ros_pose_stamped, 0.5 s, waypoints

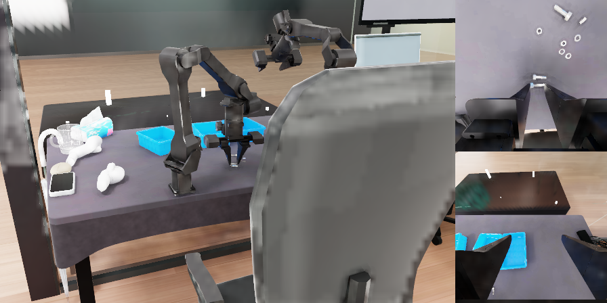R 354 -235 270, 75 -1 -66, -3 -100 -1, 85. L 93 28 27, -1 1 -100, -13 -99 -1, 21. Camera -1027 516 521, 86 -36 -35, -38 -92 0
right_pose: {position: {x: 0.3541, y: -0.2352, z: 0.2698}, orientation: {x: -0.912, y: 0.016, z: -0.411, w: 0.000}}
right_gripper: {position: 0.0854}
left_pose: {position: {x: 0.0933, y: 0.0285, z: 0.0266}, orientation: {x: -0.998, y: 0.066, z: 0.003, w: 0.003}}
left_gripper: {position: 0.0212}

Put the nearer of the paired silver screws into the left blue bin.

right_pose: {position: {x: 0.3541, y: -0.2350, z: 0.2698}, orientation: {x: -0.911, y: 0.016, z: -0.412, w: 0.000}}
left_pose: {position: {x: 0.2350, y: 0.0704, z: 0.0632}, orientation: {x: -0.993, y: -0.116, z: -0.026, w: -0.023}}
left_gripper: {position: 0.0167}
